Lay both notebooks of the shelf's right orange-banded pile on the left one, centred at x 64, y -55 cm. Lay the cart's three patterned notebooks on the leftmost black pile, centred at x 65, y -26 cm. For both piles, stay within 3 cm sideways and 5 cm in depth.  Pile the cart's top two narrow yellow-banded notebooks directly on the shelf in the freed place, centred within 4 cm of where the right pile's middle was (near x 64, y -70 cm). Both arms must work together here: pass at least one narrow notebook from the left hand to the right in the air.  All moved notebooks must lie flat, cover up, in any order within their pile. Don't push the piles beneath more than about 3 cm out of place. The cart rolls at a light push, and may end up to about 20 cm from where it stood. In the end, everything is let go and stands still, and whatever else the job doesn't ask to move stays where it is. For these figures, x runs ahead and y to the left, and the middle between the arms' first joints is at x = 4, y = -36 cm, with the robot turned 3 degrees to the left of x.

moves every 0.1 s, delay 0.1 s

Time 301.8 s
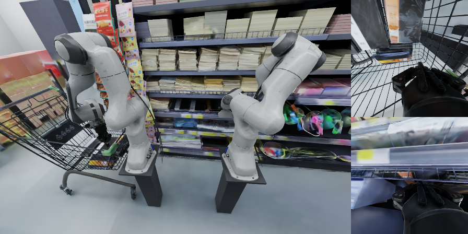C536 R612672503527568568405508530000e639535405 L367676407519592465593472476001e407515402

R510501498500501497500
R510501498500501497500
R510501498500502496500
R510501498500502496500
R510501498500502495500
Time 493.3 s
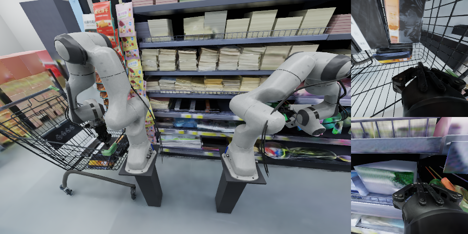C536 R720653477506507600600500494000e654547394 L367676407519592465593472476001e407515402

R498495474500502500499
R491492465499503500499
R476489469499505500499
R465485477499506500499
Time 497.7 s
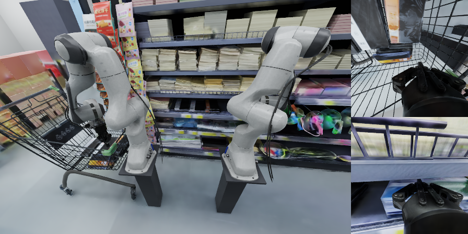C536 R663645493529514595596499471000e624523400 L367676407519592465593472476001e407515402

R519503490
R517503490
R518503490
R520503488
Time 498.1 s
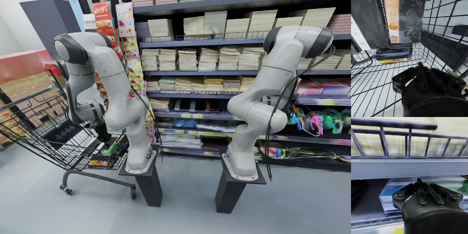C536 R664645492528514595596499472000e625523399 L367676407519592465593472476001e407515402

R521503487
R523503485
R524503484500503502499
R526503483500503502499
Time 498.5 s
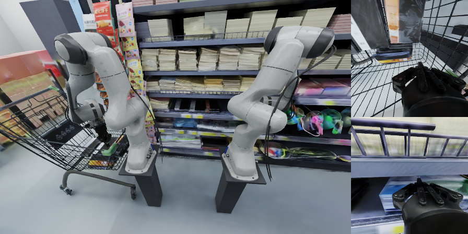C536 R664646491527514595596499473000e626523398 L367676407519592465593472476001e407515402

R527503482500503502499
R528502482500504502499
R528502482500504502499
R528502482501504502499
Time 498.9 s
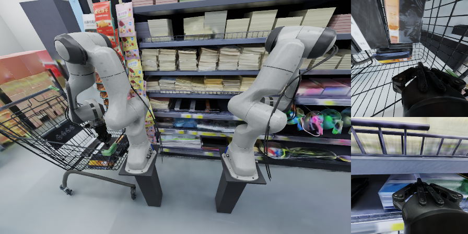C536 R665646489527514595596498473000e626523398 L367676407519592465593472476001e407515402

R528501481501504502499
R528501481501504503499
R528500481501504503499
R528500482501504503499
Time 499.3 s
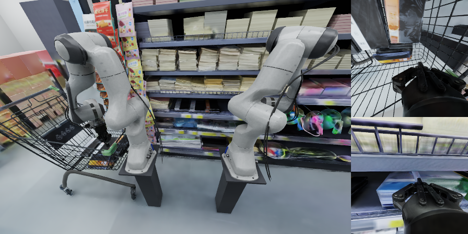C536 R667647487527515595596498474000e627523397 L367676407519592465593472476001e407515402

R528499482501504503499
R526499484502504502499
R525498486502504502499
R523498487502504502499
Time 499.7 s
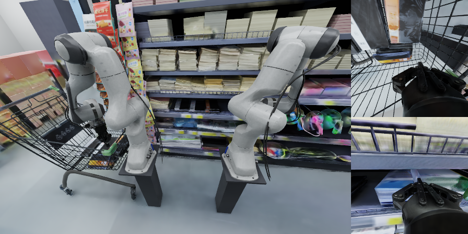C536 R668647486527515595596498473000e627523396 L367676407519592465593472476001e407515402

R522498488502504502499
R522498488502504502499
R522498488502504502499
R520498490502504502499
R515498494502503502499
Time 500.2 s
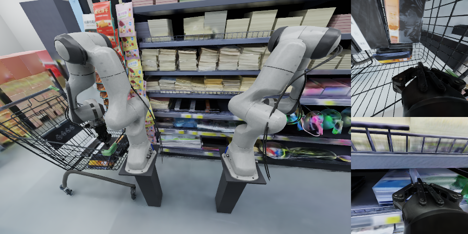C536 R671647483529515595596499471000e628523395 L367676407519592465593472476001e407515402

R507498499
R501499504
R498500506
R498500506
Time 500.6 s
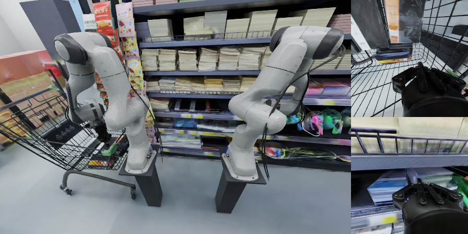C536 R674646481531514594595501469000e629523394 L367676407519592465593472476001e407515402

R498500506
R498500506
R498500505
R498500505
R498500504
R499500502
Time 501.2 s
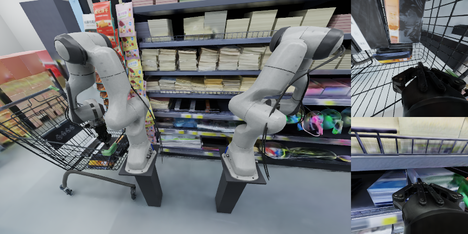C536 R674646483530513595595500470000e629523394 L367676407519592465593472476001e407515402

hold
R499501498
R499501498
R499501498
R499501498
R499501498
R499501498
R499501498
R499501498
R495501498
R491500497
R490499489
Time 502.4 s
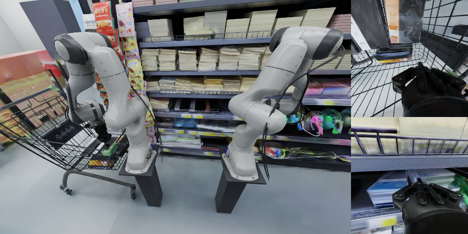C536 R673646483530513594595501470000e629523395 L367676407519592465593472476001e407515402

R489497481
R500495472500499499499
R510493466
R525492470502496498499
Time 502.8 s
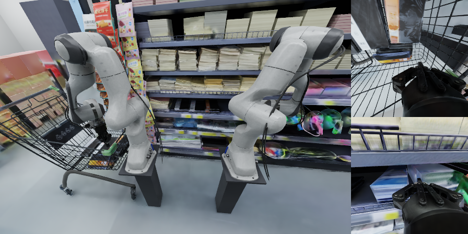C536 R673648477530516594595501470000e630523393 L367676407519592465593472476001e407515402

R535493477503494499499
R541494485504492499499
R531496493503493499499
R532502497503493499499
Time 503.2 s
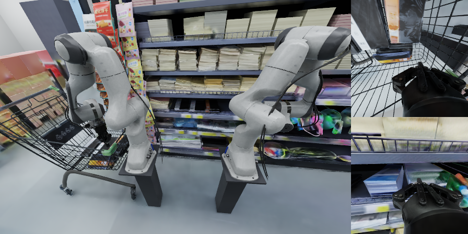C536 R685646470526515595596500474000e632524390 L367676407519592465593472476001e407515402

R533506499503492500499
R539508498504491500499
R532507498504492500499
R535508498504492500499
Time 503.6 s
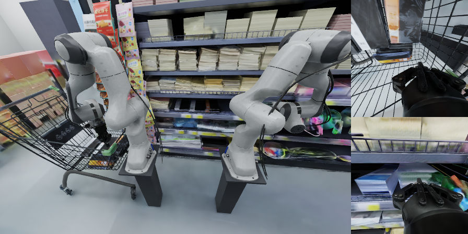C536 R695647469521514597598500479000e638527389 L367676407519592465593472476001e407515402

R536509499504491500499
R541508499504490500499
R531506500504492500499
R533507500504492500499
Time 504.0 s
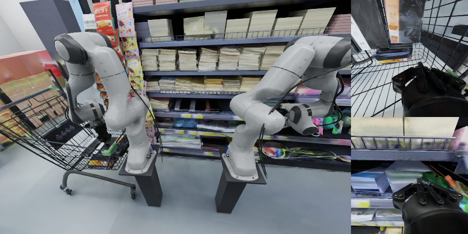C536 R707649467515513598599499485000e644533389 L367676407519592465593472476001e407515402

R534508501505491501499
R540508501505490501499
R531507500504492501499e523530505
R533508502504493500499e523532505
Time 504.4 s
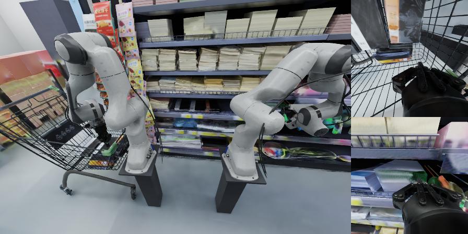C536 R718650467510511599599500490000e650539389 L367676407519592465593472476001e407515402

R534508505504493500499
R527507507504493500499
R526508514503493500499
R524509520503493501499
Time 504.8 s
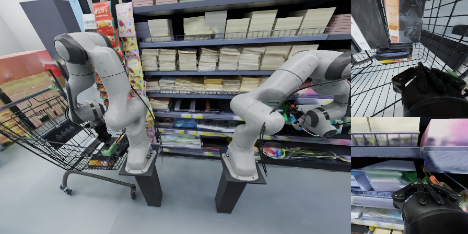C536 R728651468508509599600500492000e654546390 L367676407519592465593472476001e407515402

R517508525503494501499
R511507530502494500499
R504507530502495500499
R501506528501496500499
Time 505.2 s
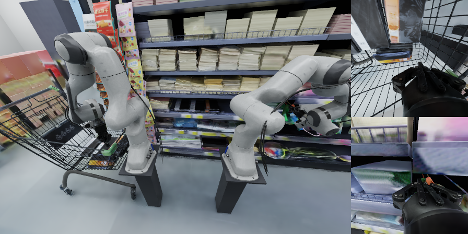C536 R733651475504508600600500496000e657552393 L367676407519592465593472476001e407515402

R501506525
R502506523
R501506522
R500506521
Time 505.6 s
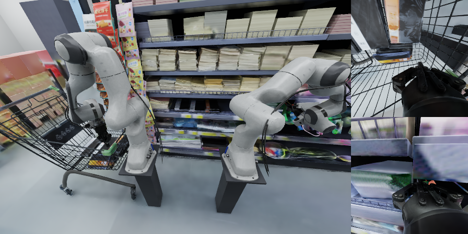C536 R733652480502508600600500498000e657554395 L367676407519592465593472476001e407515402

R498505516
R496505511
R495505505
R495505501
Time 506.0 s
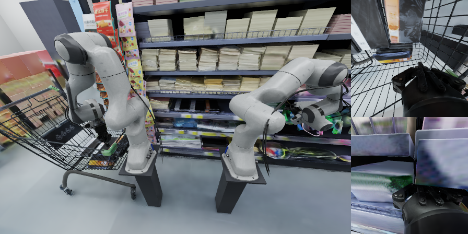C536 R732652484502508600600500498000e657554396 L367676407519592465593472476001e407515402

R494505498
R492504497
R491504496501502500499
R490503494
R488502493
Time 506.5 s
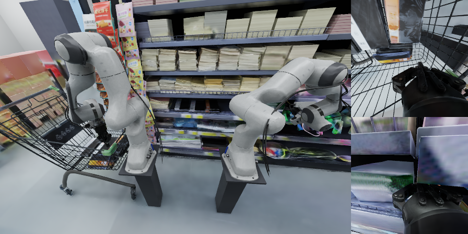C536 R732653483503508600600501497000e657554396 L367676407519592465593472476001e407515402

R486501492
R484500492
R483499492
R481498492
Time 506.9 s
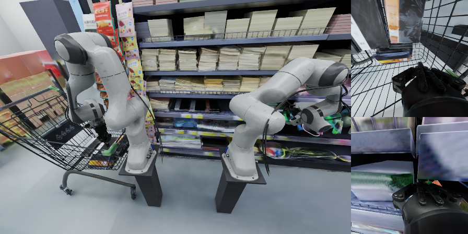C536 R732653482504508600600502496000e657554396 L367676407519592465593472476001e407515402

R480498491
R479498491
R478498491
R479498492
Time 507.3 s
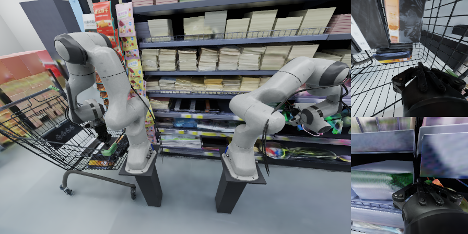C536 R731654481505508600600502495000e657553395 L367676407519592465593472476001e407515402

R480497494
R481497495
R482497496
R483497497
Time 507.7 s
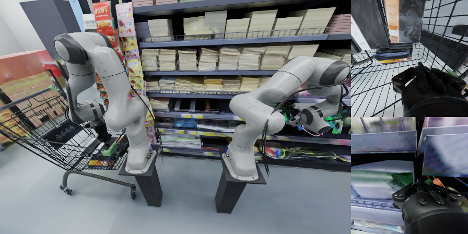C536 R730654480505508600600502495000e656552395 L367676407519592465593472476001e407515402

R483497497
R485497497
R488497498
R492497500
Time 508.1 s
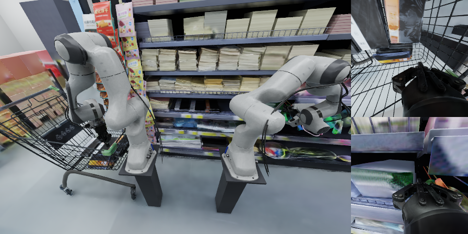C536 R727654479505508600600501495000e656551395 L367676407519592465593472476001e407515402

R496498501
R498498501
R499498502
R499498502
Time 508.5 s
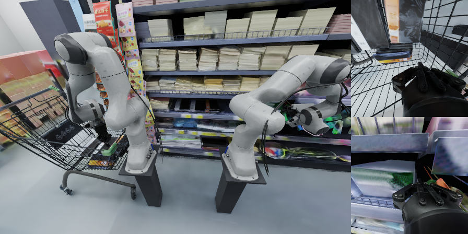C536 R726653479504507600600500496000e656551394 L367676407519592465593472476001e407515402

R500498502
hold
hold
hold
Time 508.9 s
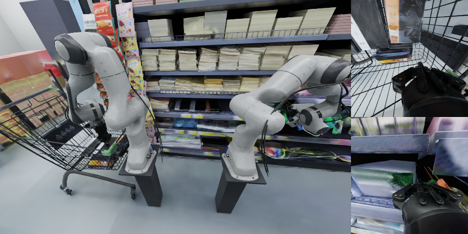C536 R725653479503507600600500497000e656551394 L367676407519592465593472476001e407515402

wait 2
R502501500
R502501500
R505501499
R509501497
R508500490500501500499
R507500482
R504499470500503501499
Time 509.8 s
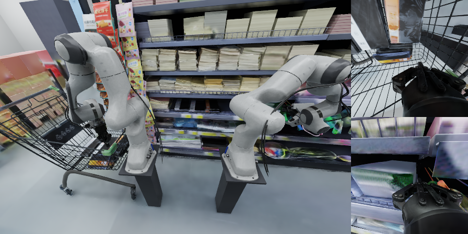C536 R726652478502506600600499498000e656550393 L367676407519592465593472476001e407515402

R500498461499504501499
R485496462498506501499
R472492467497509501499
R463489475496510500499
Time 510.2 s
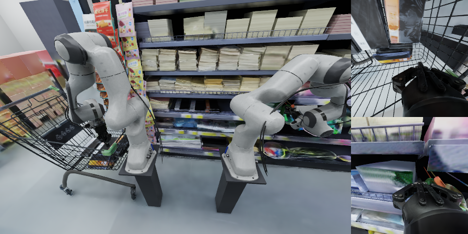C536 R722652470504507600600501496000e655547390 L367676407519592465593472476001e407515402

R458488483495511500499
R457489488493513500499
R455492492492514500499
R467495494492512500499
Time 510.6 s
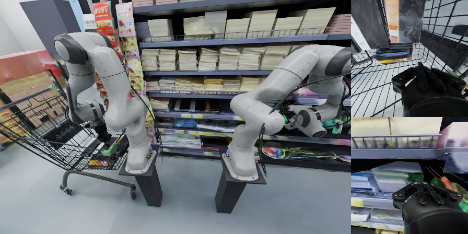C536 R709649468511508599599501489000e648537389 L367676407519592465593472476001e407515402

R466497495492511501499
R467499495492512501499
R463501496491513501499
R472502495492511500499
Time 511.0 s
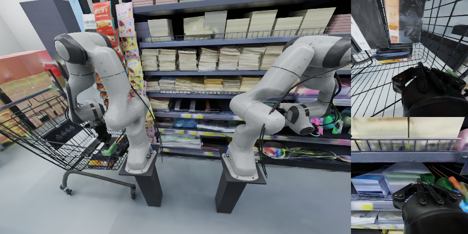C536 R697647470518512598598501482000e640530390 L367676407519592465593472476001e407515402

R470501496492510500499
R469501496493511500499
R465502497492512501499
R472502496493510501499
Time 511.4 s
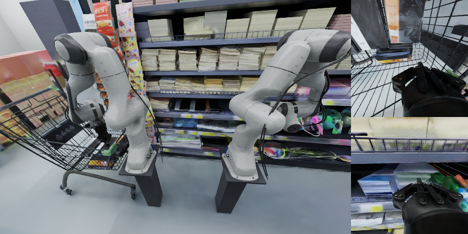C536 R685647472524516596597501476000e633524391 L367676407519592465593472476001e407515402

R470501496493509501499
R470500496493510501499
R465501497493511501499
R473501496493509500499
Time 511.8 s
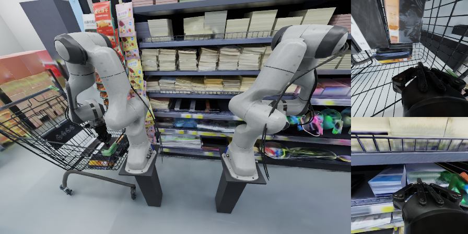C536 R672648474529520594595502470000e626520392 L367676407519592465593472476001e407515402

R471501497493508500499
R471501497494508501499
R465501498494509501499
R473502497494507501499
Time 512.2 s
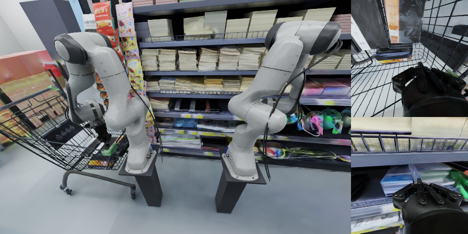C536 R662647476533522592594501466000e620518393 L367676407519592465593472476001e407515402

R471503497494507501499
R470503497494507501499
R466505498494505502499
R474504497494506501499
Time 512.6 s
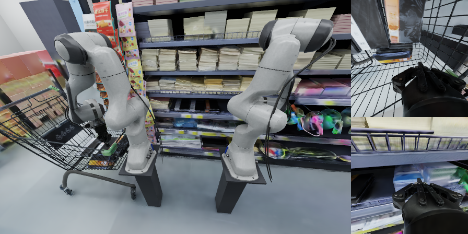C536 R650648478535525590593501464000e615516393 L367676407519592465593472476001e407515402

R488503495495506500499e526501469
R491502496496508500499e601536409
R499505493496509500499e608543407
R487506500497510501499e642583379
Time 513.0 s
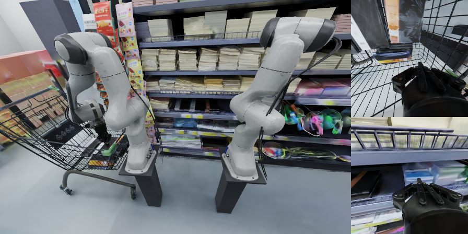C536 R643651476533530589594498465000e620517388 L367676407519592465593472476001e407515402

R475501511500510502499e659629357
R478492519503510503499e643633362
R474489529505510504499e629652376
R469491536505510505499e608659403
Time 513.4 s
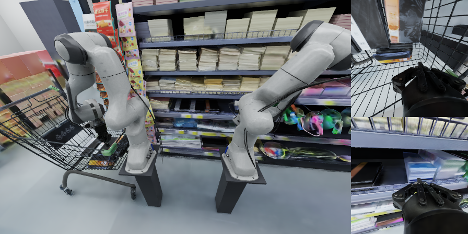C536 R637654474537532587593492463000e643532370 L367676407519592465593472476001e407515402

R465499543504507508499e586659435
R461507549504505511499
R471515546502504512499
R487522538499504510499e530608496
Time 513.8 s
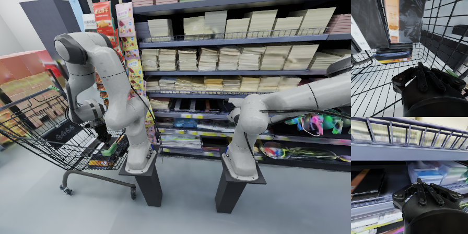C536 R629649485540526588591495460000e662560353 L367676407519592465593472476001e407515402

R497526532497503507499e518589498
R501526528496503506499
R502525523496502506499
R501525520496500506499e504551502
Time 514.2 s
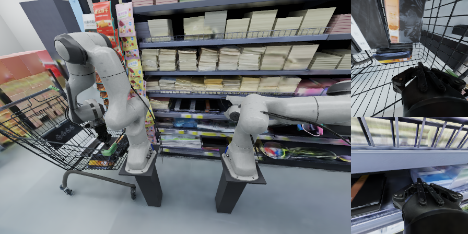C536 R631650493543525587590497456000e667580352 L367676407519592465593472476001e407515402

R500525514495499506499e502538500
R499524508495499506499
R498523502495499506499
R498523498495499506499
